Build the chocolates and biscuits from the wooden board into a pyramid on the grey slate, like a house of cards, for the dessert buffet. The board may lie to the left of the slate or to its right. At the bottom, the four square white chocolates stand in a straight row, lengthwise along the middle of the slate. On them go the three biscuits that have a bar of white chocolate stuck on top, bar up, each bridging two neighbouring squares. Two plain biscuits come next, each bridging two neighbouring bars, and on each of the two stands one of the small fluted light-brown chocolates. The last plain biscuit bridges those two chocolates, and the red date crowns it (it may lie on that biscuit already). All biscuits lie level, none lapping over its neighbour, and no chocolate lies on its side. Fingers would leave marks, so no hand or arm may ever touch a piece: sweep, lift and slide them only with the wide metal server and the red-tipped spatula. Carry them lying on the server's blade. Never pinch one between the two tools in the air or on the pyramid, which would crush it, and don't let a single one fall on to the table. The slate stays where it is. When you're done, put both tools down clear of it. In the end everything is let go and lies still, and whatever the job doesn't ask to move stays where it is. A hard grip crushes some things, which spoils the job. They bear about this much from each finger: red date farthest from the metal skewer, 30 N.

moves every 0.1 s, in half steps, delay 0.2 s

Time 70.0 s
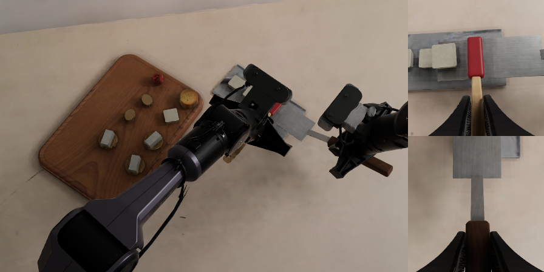C566 R562725340472593524563499577020 L527724351536581546577502436010

R511520510500502500490 L518534498
R511520510 L512530502
R511520508 L508526503
R513522508 L503524504
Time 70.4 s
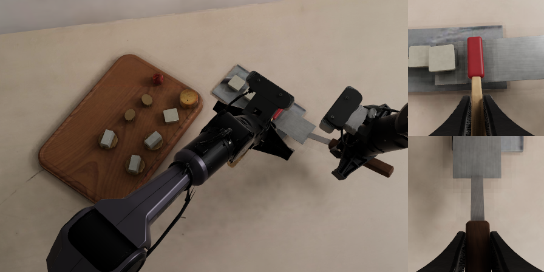C566 R563728340472593523562500578020 L529729351536581547578502437010

R511520506 L501522504
R510520503 L499524504
R510522501 L497528506
R508518501 L497524506
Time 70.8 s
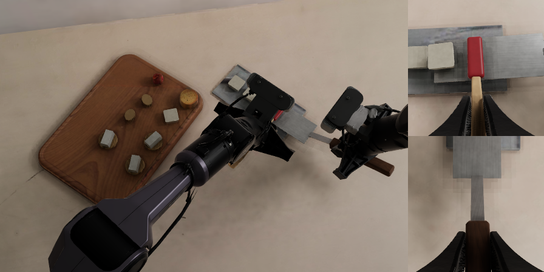C566 R564729341472593523562499578020 L529730352537580547578502437010

R506516499 L497520504
R506514497 L498516502
R506514497 L498516502
R506514497 L500514502
